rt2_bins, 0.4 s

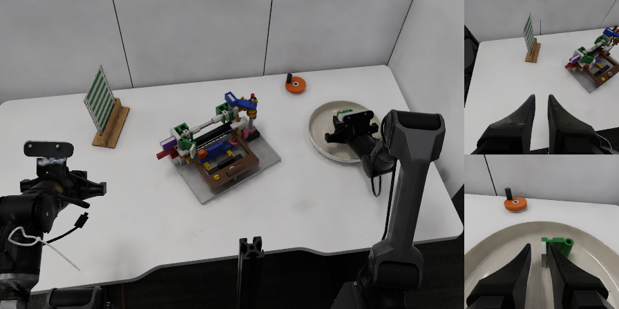R 486 -344 39, 93 14 -34, 16 -99 0, 22. L 198 284 296, 71 -9 -69, -13 -99 0, 14. Camera -291 43 1039, 57 -6 -82, -10 -99 0

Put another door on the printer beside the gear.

0 128 128 128 128 128 128 196 128 128 128 128 128 128 220
